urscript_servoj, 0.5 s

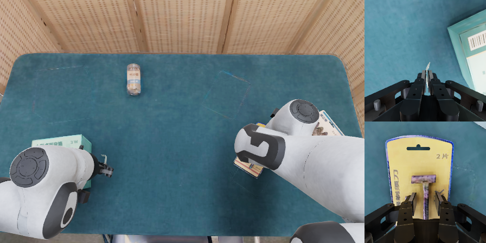R joints 9 25 -10 -134 12 158 -27, 508 -276 22, 0 0 -100, -50 -87 0, 31. L joints -19 -13 24 -169 10 169 143, 377 249 125, 21 -4 -98, 21 98 0, 4. Camera 245 -13 876, 37 3 -93, 9 -100 0
servoj([0.1640, 0.4287, -0.1829, -2.3459, 0.2148, 2.7633, -0.4672]) # right
rq_move(161) # right
servoj([-0.3354, -0.2300, 0.4233, -2.9569, 0.1668, 2.9487, 2.4899]) # left
rq_move(243) # left

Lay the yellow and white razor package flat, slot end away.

servoj([0.1713, 0.3960, -0.1936, -2.3587, 0.2032, 2.7452, -0.4574]) # right
rq_move(254) # right
rq_move(255) # left
